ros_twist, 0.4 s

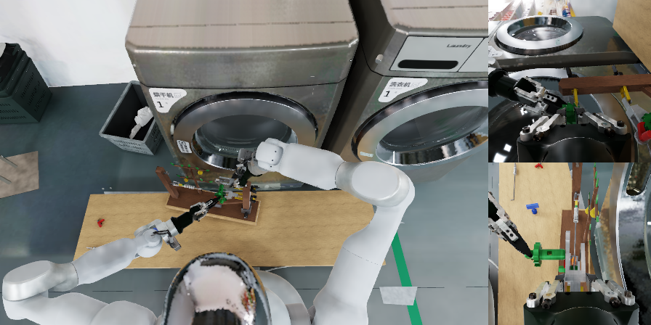R 508 18 448, 8 48 -87, 98 -17 0, 30. L 441 70 447, 55 -83 -4, -1 4 -100, 12. Camera 41 -41 1491, 47 1 -88, -3 -100 -2

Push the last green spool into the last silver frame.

right_twist: {linear: {x: 0.000, y: 0.000, z: 0.000}, angular: {x: 0.00, y: 0.00, z: 0.00}}
right_gripper: {position: 0.000}
left_twist: {linear: {x: 0.014, y: -0.002, z: -0.001}, angular: {x: 0.00, y: 0.00, z: 0.00}}
left_gripper: {position: 0.000}
